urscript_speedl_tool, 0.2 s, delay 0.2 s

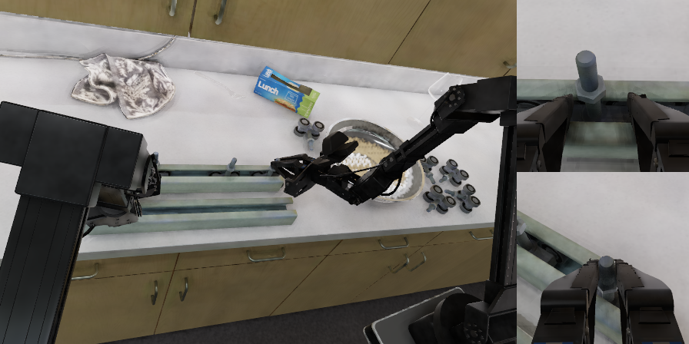R 239 620 584, -66 45 60, 67 -1 75, 11. L -106 660 508, -21 53 82, 97 1 25, 40. Camera 710, 23 73 64, 96 -30 0

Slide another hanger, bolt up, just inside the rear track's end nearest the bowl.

speedl(in_tool([0.009, -0.037, 0.029, 0.05, 0.01, 0.02]), a=5) # right
rq_move(255) # right
speedl(in_tool([-0.002, -0.003, 0.001, 0.05, 0.00, 0.01]), a=5) # left
rq_move(99) # left
